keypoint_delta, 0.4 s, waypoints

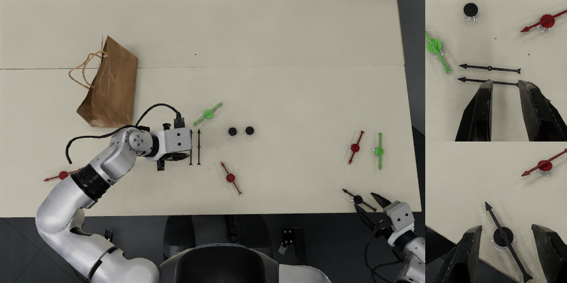R 373 818 -3, -42 57 71, 87 2 50, 44. L -67 777 120, 59 80 5, 10 -2 -99, 21. Camera 860, 0 98 18, 100 0 0

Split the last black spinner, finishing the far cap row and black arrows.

R494530504491502492508502504 L500500500501500487499500513
